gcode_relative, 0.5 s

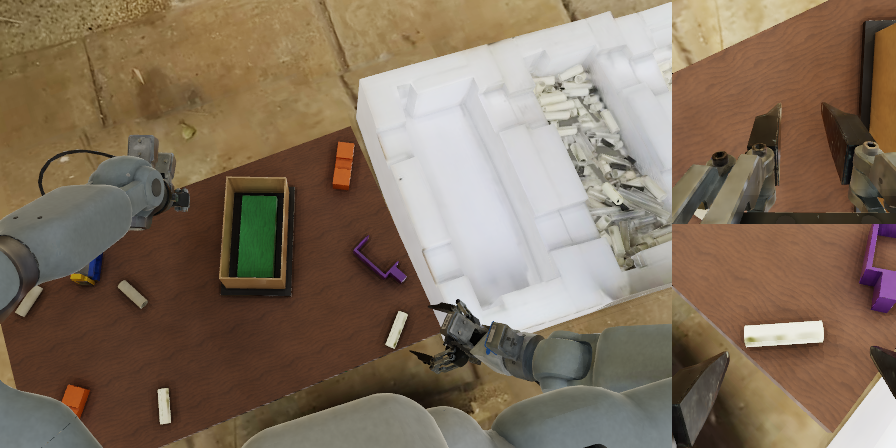R 223 -210 231, 47 53 -70, 75 -66 0, 90. L 578 165 285, 25 -8 -97, -31 -95 0, 27. Camera 98 -5 1447, 29 -9 -95, -29 -96 0

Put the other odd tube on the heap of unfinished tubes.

T1 G91 G1 X-2.2 Y7.1 Z-11.1 A-0.2 B0.1 C1.1 S90.7
T2 G91 G1 X0.0 Y0.0 Z0.0 A0.0 B0.0 C0.0 S26.5
